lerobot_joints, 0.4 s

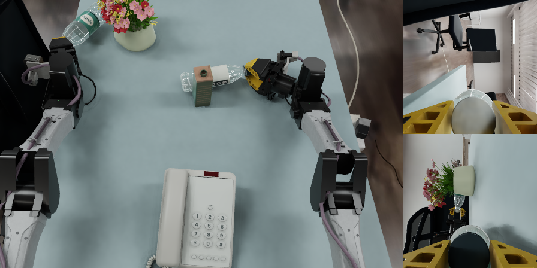R joints -1 177 151 15 -57 76, 694 -182 48, 55 83 -10, 0 -12 -99, 31. L joints -2 175 149 21 -21 -88, 759 346 63, 94 33 -8, 10 -5 99, 31. Camera 0 2 854, 52 -5 -86, -2 -100 4
{"right_j1.pos": -1.0, "right_j2.pos": 177.0, "right_j3.pos": 150.7, "right_j4.pos": 14.8, "right_j5.pos": -56.5, "right_j6.pos": 76.3, "right_grip.pos": 33, "left_j1.pos": -1.9, "left_j2.pos": 175.5, "left_j3.pos": 148.6, "left_j4.pos": 21.4, "left_j5.pos": -20.6, "left_j6.pos": -87.7, "left_grip.pos": 33}

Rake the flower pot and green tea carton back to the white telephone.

{"right_j1.pos": -1.2, "right_j2.pos": 172.2, "right_j3.pos": 147.9, "right_j4.pos": 11.9, "right_j5.pos": -52.9, "right_j6.pos": 73.5, "right_grip.pos": 0, "left_j1.pos": -1.9, "left_j2.pos": 175.5, "left_j3.pos": 148.6, "left_j4.pos": 21.4, "left_j5.pos": -20.6, "left_j6.pos": -87.7, "left_grip.pos": 0}
